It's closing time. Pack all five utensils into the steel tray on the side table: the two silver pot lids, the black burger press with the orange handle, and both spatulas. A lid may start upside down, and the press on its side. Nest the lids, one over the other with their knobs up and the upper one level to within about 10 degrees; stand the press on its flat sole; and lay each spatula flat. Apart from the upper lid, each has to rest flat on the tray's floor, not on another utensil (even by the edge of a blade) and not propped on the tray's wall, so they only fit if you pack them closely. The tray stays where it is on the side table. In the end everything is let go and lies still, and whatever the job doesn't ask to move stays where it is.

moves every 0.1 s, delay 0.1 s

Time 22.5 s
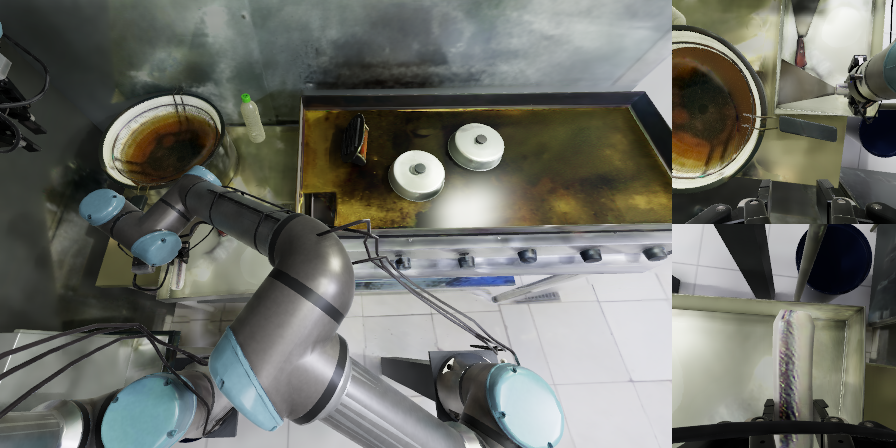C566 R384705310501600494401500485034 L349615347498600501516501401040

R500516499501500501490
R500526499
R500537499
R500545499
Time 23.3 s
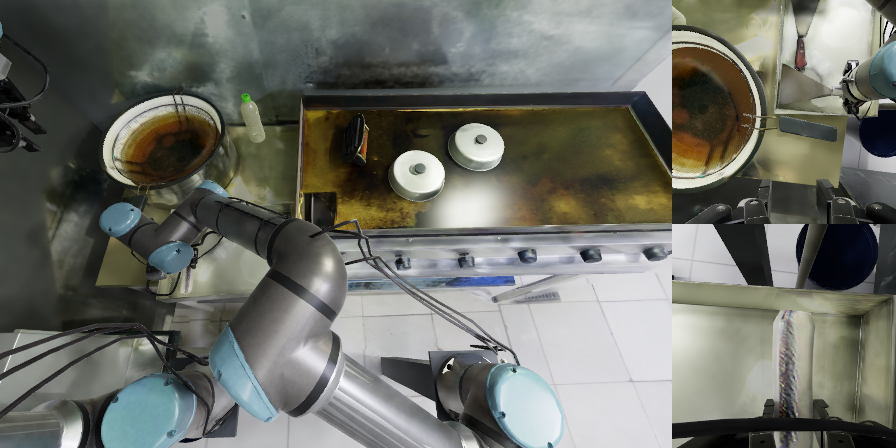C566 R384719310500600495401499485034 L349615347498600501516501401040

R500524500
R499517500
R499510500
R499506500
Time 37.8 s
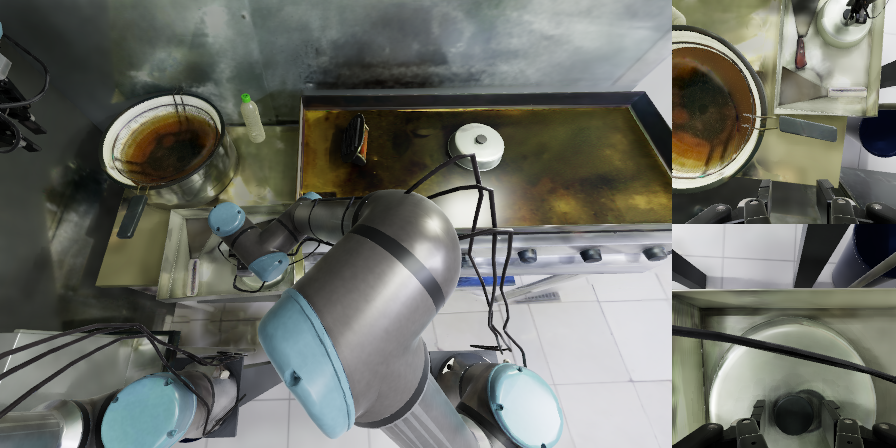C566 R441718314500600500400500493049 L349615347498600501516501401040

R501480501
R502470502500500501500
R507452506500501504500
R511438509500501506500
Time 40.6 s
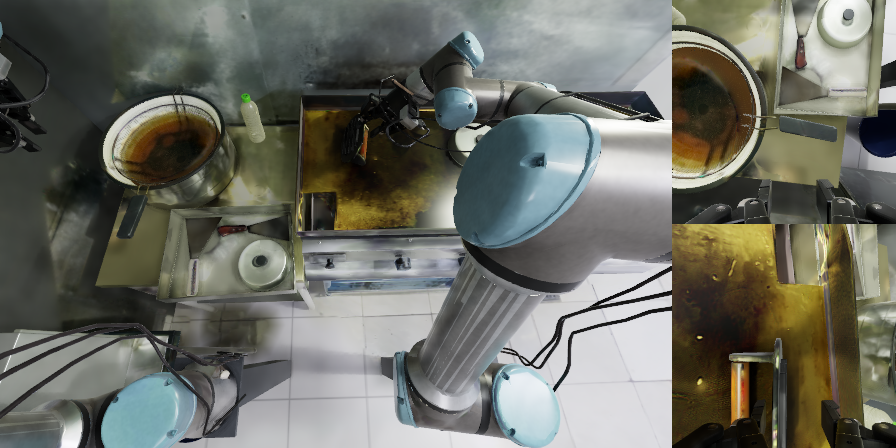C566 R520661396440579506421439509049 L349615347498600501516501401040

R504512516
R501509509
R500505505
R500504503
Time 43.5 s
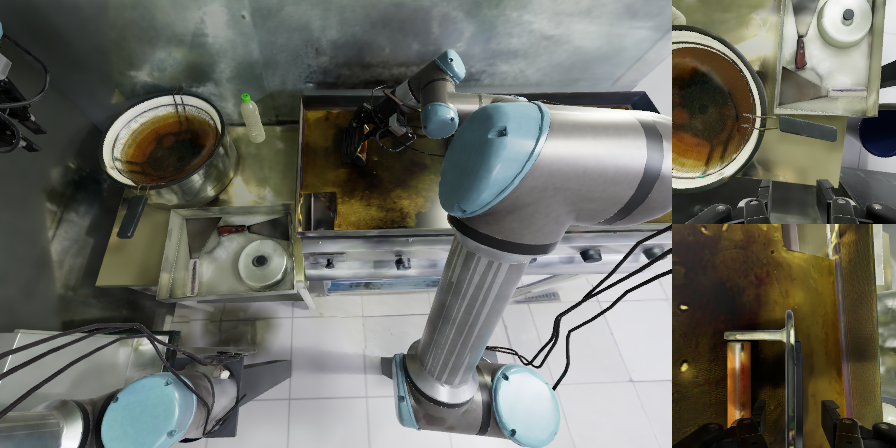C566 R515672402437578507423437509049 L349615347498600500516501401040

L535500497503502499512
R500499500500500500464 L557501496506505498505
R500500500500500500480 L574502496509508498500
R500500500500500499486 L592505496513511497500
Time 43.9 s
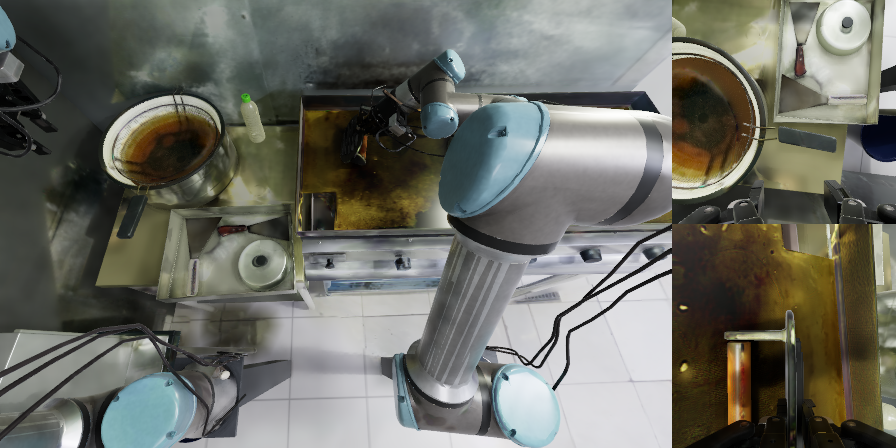C566 R515672402437578507423437509014 L356616347499600503514503401052

R500500500500500499486 L604507496516513497500
R500497500500501499486 L612510497518515496500
R500494500 L616511497519515496500
R500488499495505497490 L618512497520516495500
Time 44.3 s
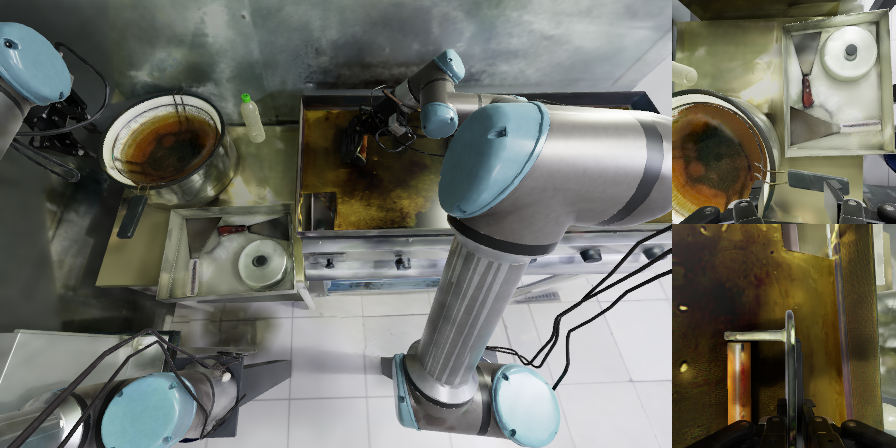C566 R515672402438578507423437510014 L380617347502599515504515401052

R499481497491509496490 L619513497520516495500
R497473492484518492490 L620512495520516495500
R495467488477525489490 L620511494520516495500
R492465481470532485490 L620509492520516496500
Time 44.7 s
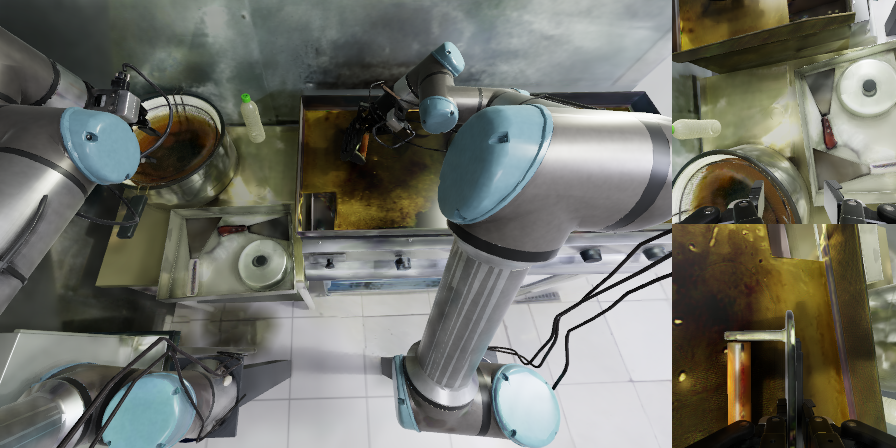C566 R515669401441581505421442520014 L409620347508595531492531405052

R489465475465537482490 L620507491520516496500
R486467469461541480490 L620505490520516496500
R485469465459543479490 L620504489520517495500
R484471462458544478490 L619504489519517495500
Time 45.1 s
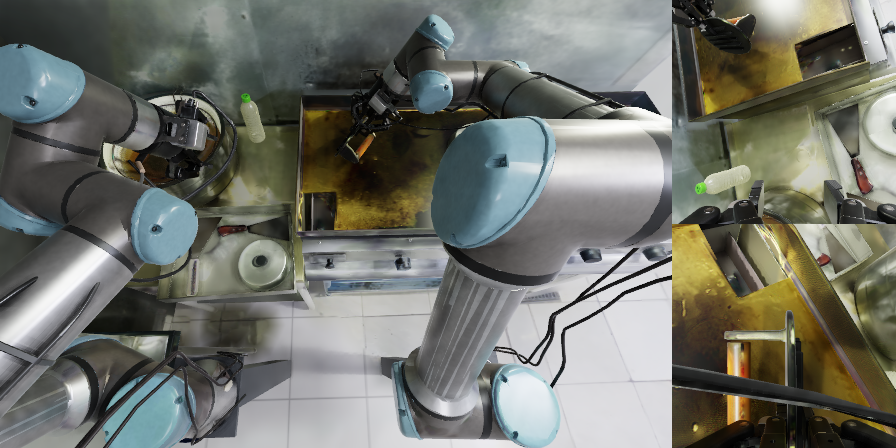C566 R513662395454589496426464557014 L438622346516588544481547414052

R483472461458545478490 L619505490519517495500
R482473460458545478490 L614510495518516495500
R482475460457545478490 L609514500518514496500
R482474460457545478490 L593519505515512496500
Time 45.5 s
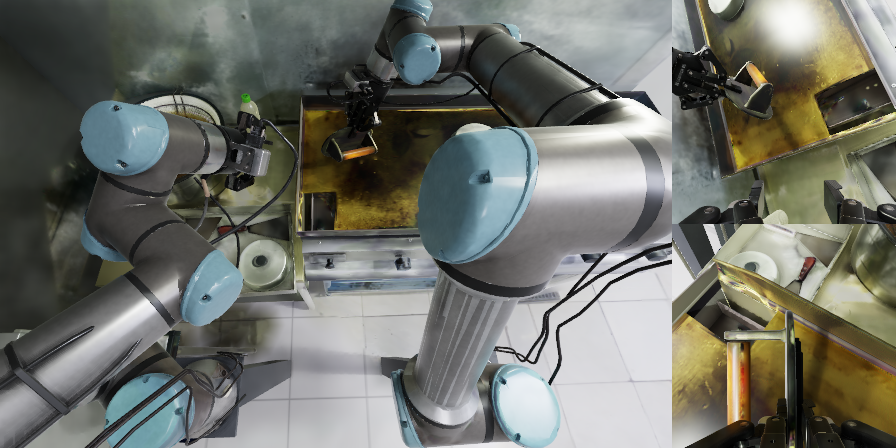C566 R509655386466592479450502587014 L466623345526579555471561426052

R482473460457544478490 L578522509512510497500
R482473460457544478490 L557520510508507498500
R482473461457544478490 L539518510505505499500
R482476464460541479490 L524513507503503499500
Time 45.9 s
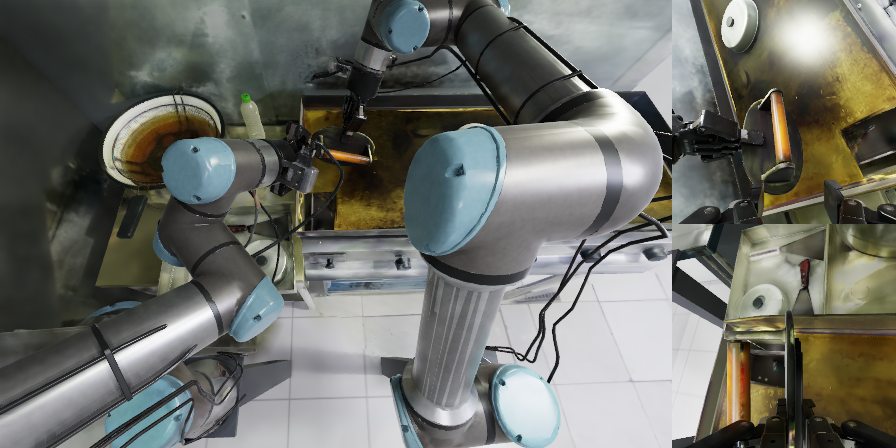C566 R505648376471586458489541591014 L486628347533572561467569436052

R483479467463538481490 L513509505
R486484473470530485490 L507505502
R488489479477523488490 L503503501
R492493486485515493490 L502502500
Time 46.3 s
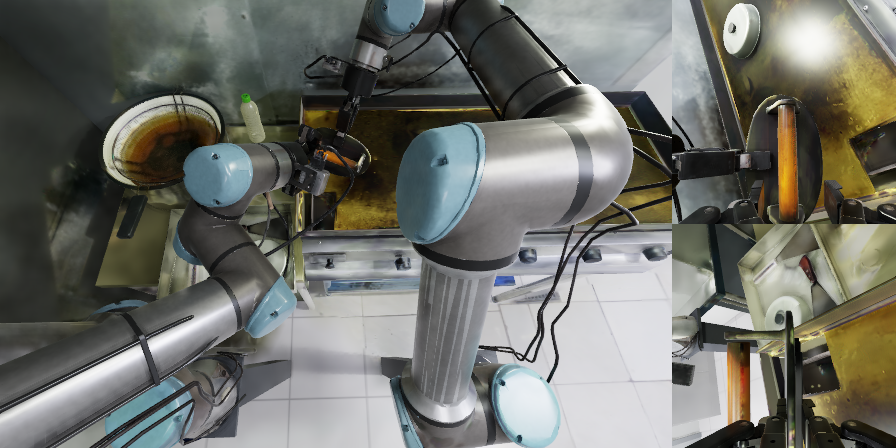C566 R501643367469575442524565572014 L490630348534571562466571438052

R495497492491509496490
R497499496495505498490
R498500498497503499490
hold
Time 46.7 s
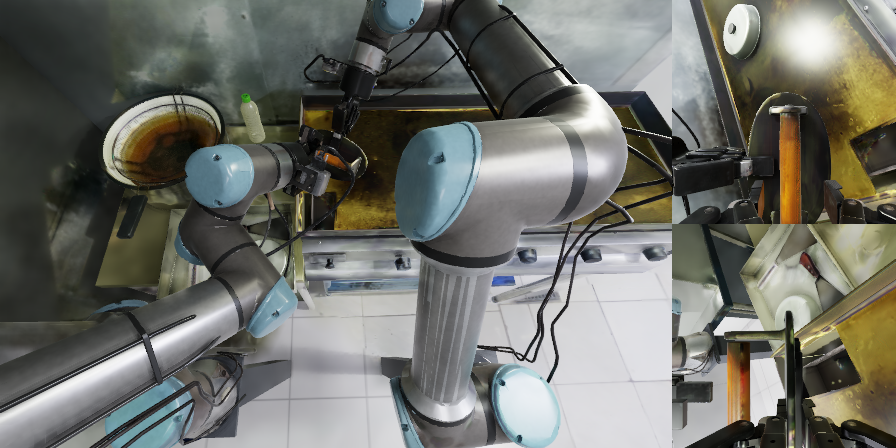C566 R499642365467571438534570563014 L490631348535571562466571438052

hold
hold
hold
hold
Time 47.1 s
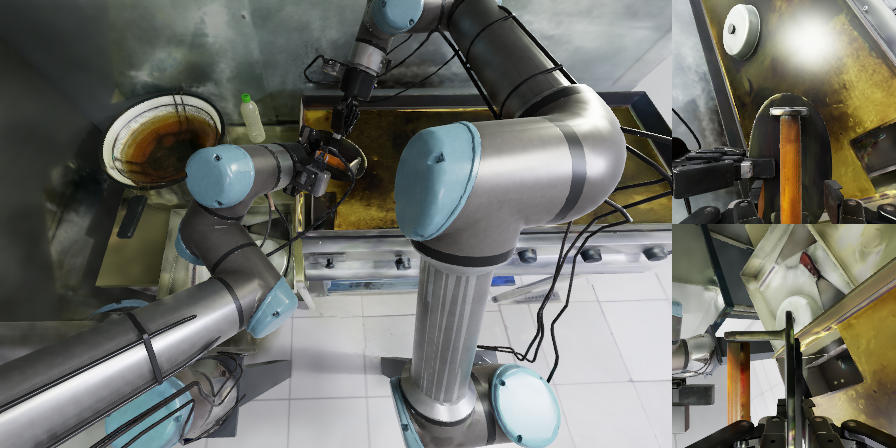C566 R499642364466571438535571561014 L490631348535571562466571438052

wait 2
L501502502
L503504505500499501500
L506510510
L509515516501499502500
L511517518
L511518519
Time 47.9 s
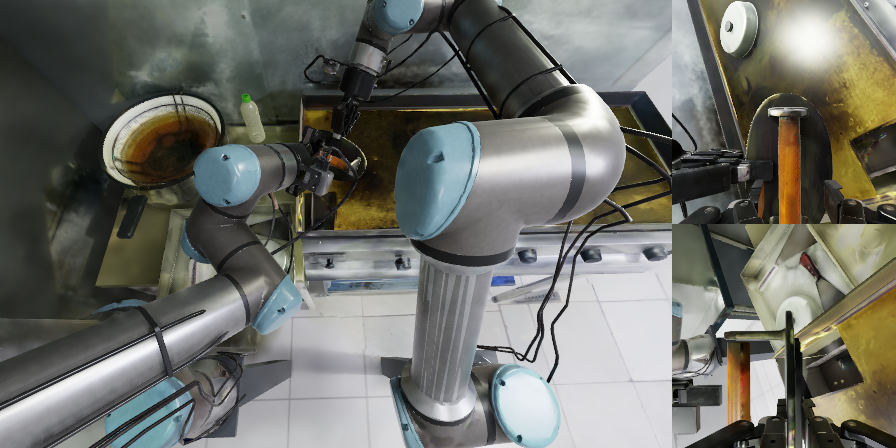C566 R499642364466571438535571561014 L492633350534571562466570438052

L508515516
L506512513
L504508509
L503504506
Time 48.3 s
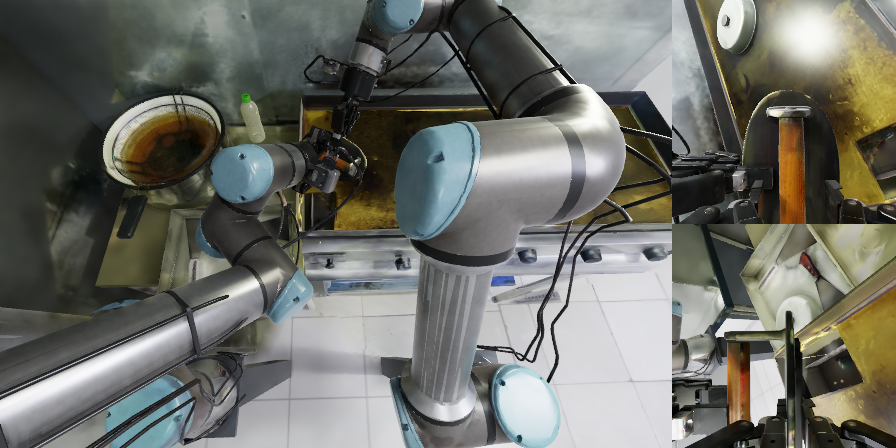C566 R499642364466571438535571562014 L494637354533571562465570438052

L502502503
L501500502
hold
hold
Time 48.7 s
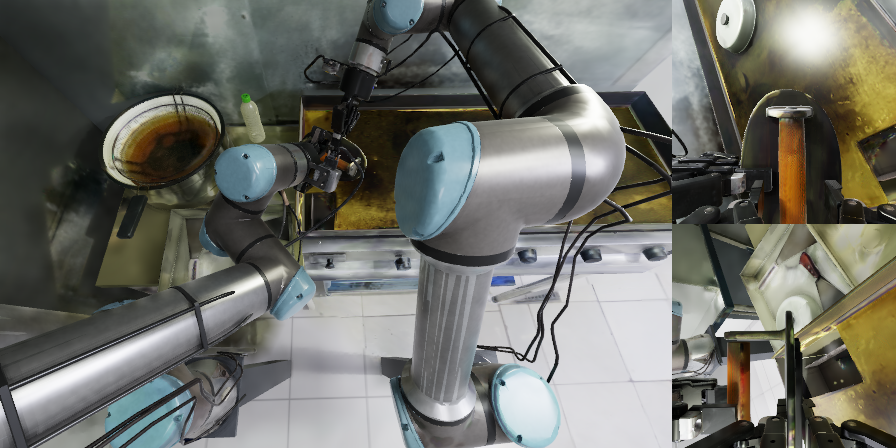C566 R499642364466571438535571562014 L494638355533571562465570438052

hold
L500500501500500500460
L500500500500500500460
L500500500500500500460
hold
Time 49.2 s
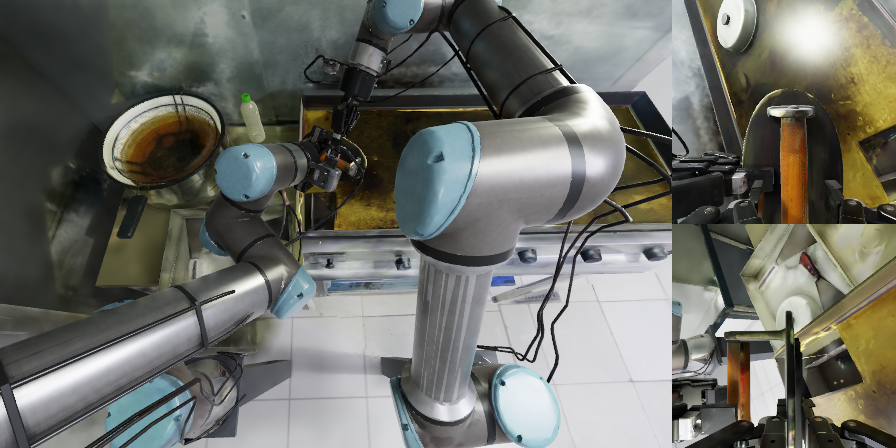C566 R499642364466571438535571562014 L494638355533571562465570438047

L500500500500500500460
L500500500500500500472
L500500500500500500478
L500500500500500500478
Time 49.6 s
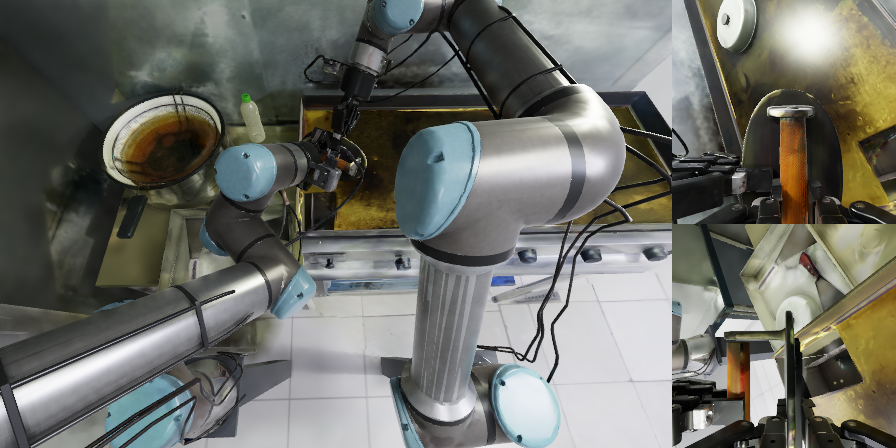C566 R499642365466571438535571562014 L494638355533571562465570438022

L500500500500500500478
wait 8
R500500500500500500527
R500499500500500500527
R500499500500500500527
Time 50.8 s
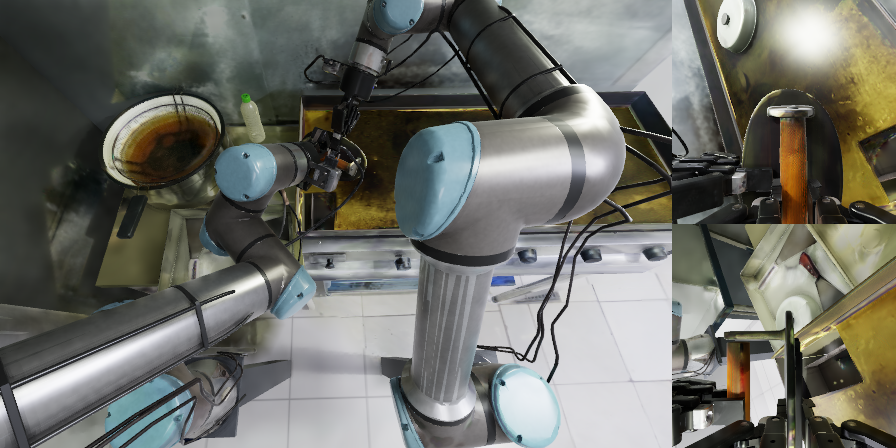C566 R499642365466571438535571562014 L494638355533571562465570438022

R500499500500500500527
R502498503501500500520
R503496505
R508489512501499500500
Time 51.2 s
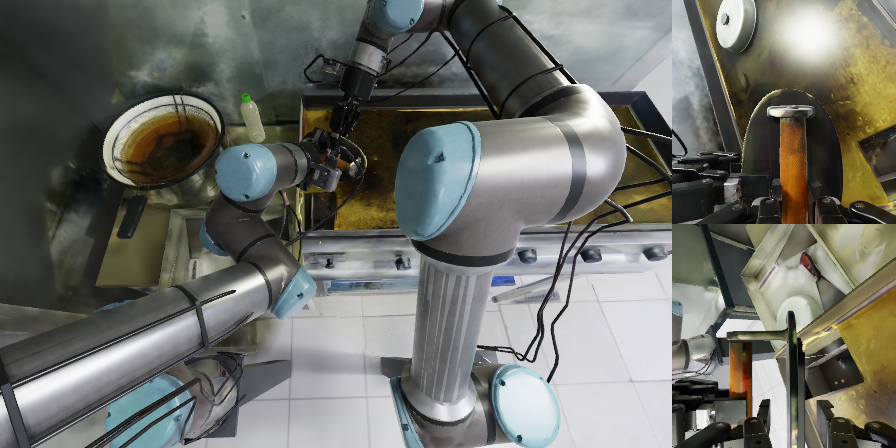C566 R499642364466571438535571561041 L494638355533571562465570438022

R513483517501498500500
R526482525503492502500
R538482530505486503500
R556490531509476506500
